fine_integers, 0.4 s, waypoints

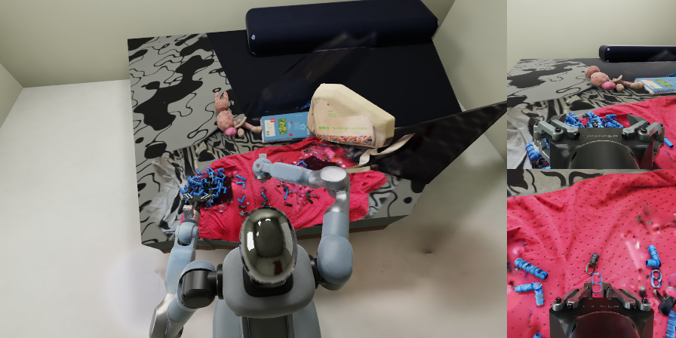R 618 -60 41, 33 -4 -94, -11 -99 0, 16. L 545 271 157, 95 -15 -26, -16 -99 1, 103. Camera -170 37 1365, 55 -3 -84, -9 -100 -2
61822,-6016,4091,30684,-1732,5331,1603,54539,27081,15721,24126,-1820,18413,10340

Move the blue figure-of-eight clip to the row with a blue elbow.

61394,-4599,6138,30784,-1384,5434,40,54550,27082,15731,24126,-1822,18412,10340
